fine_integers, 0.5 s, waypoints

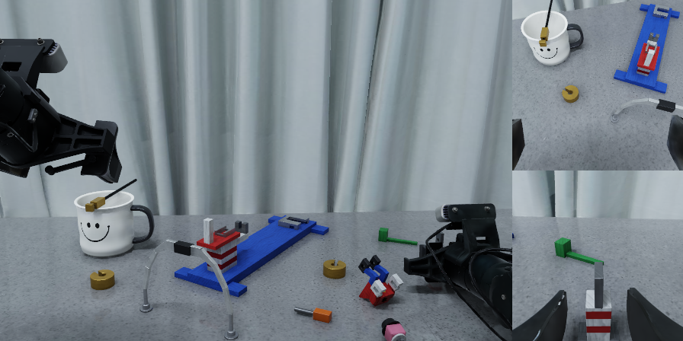R 472 -272 32, 98 9 -17, 9 -100 0, 41. L 280 215 219, 76 -19 -62, -24 -97 0, 100. Camera -287 31 369, 96 -3 -27, -3 -100 0
47179,-27195,3167,-23581,-1026,-19839,4069,27954,21537,21913,27094,-3293,13206,9980

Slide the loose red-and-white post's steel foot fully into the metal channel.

47371,-27208,3145,-23499,-1110,-19876,304,27953,21532,21910,27094,-3295,13205,9980
